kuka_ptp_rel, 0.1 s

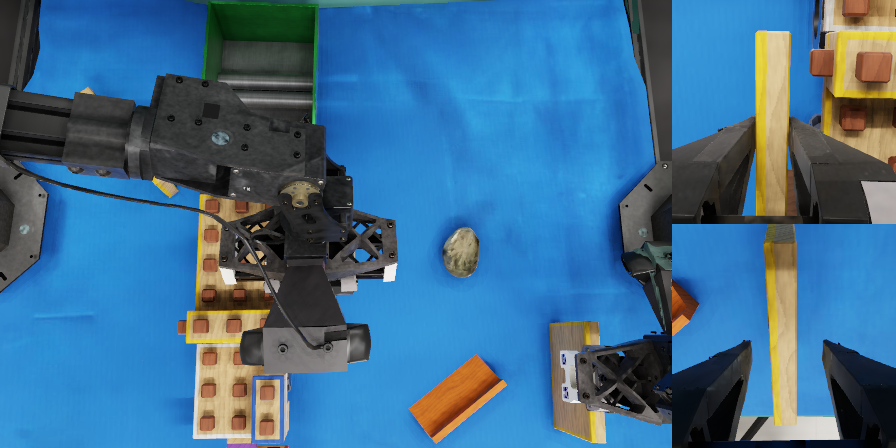R joints 42 -15 40 0 66 133, -167 -285 116, 1 -1 -100, -3 -100 0, 35. L joints -3 18 -6 -18 76 89, -84 23 155, -31 -2 -95, -3 100 -1, 15. Camera -134 11 681, 21 -2 -98, 1 -100 2

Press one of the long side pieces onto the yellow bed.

R: GRIP(34.0)
L: PTP_REL {A1 0.12, A2 -0.27, A3 0.59, A4 -0.26, A5 -0.22, A6 0.22}
L: GRIP(0.0)
